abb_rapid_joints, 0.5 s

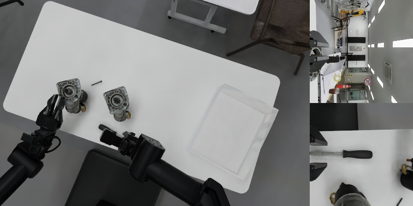R joints -63 -31 91 -111 -53 61 8, 336 13 80, 4 37 -93, 100 -8 1, 32. L joints 28 30 -11 -98 18 -37 16, 399 299 195, 98 -2 18, -2 -100 0, 17. Camera 430 -98 1156, 9 4 -99, 36 -93 0
T_ROB_R: MoveAbsJ [-63.0,-30.7,91.1,-110.7,-53.3,60.9,8.4], vmax, fine, tool0;
T_ROB_R: g_MoveTo 32.3;
T_ROB_L: MoveAbsJ [28.4,29.8,-10.7,-97.6,18.4,-37.3,15.7], vmax, fine, tool0;
T_ROB_L: g_MoveTo 16.9;

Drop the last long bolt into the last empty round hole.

T_ROB_R: g_MoveTo 31.7;
T_ROB_L: MoveAbsJ [39.1,52.7,4.3,-135.4,38.3,6.1,24.2], vmax, fine, tool0;
T_ROB_L: g_MoveTo 17.3;
